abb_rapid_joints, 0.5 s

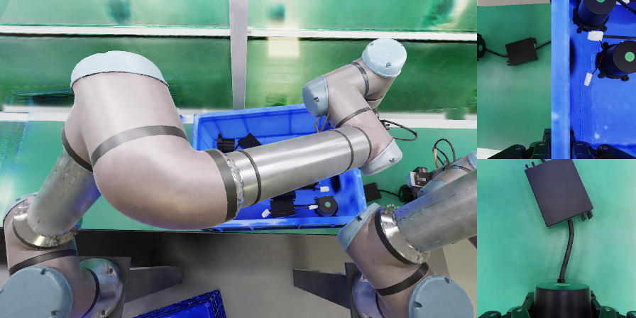R joints 34 -62 147 -174 -89 40, 295 -570 31, 0 1 -100, 100 -10 0, 58. L joints 25 -43 65 -119 -94 -67, 444 -316 204, 0 -14 -99, -4 99 -14, 19. Camera 74 -4 901, 37 1 -93, 2 -100 0
T_ROB_R: MoveAbsJ [33.8,-62.0,147.0,-174.4,-89.4,39.9], vmax, fine, tool0;
T_ROB_R: g_MoveTo 57.6;
T_ROB_L: MoveAbsJ [24.6,-42.8,64.7,-119.1,-93.5,-66.9], vmax, fine, tool0;
T_ROB_L: g_MoveTo 18.5;

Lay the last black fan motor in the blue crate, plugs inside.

T_ROB_R: MoveAbsJ [28.0,-72.9,132.6,-148.9,-89.5,32.1], vmax, fine, tool0;
T_ROB_R: g_MoveTo 17.5;
T_ROB_L: g_MoveTo 0.5;
